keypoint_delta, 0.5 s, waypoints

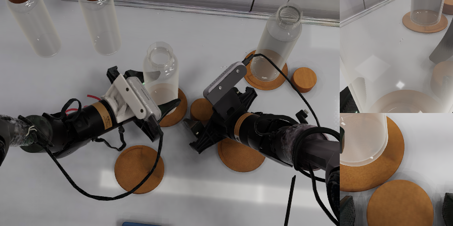R 67 827 318, -51 69 51, 70 -1 71, 73. L -11 781 343, 78 34 52, 56 0 -83, 62. Camera 855, 0 94 35, 100 0 0

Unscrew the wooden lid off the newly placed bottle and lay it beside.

R507466490497499500505501504 L500500500490500514509500486
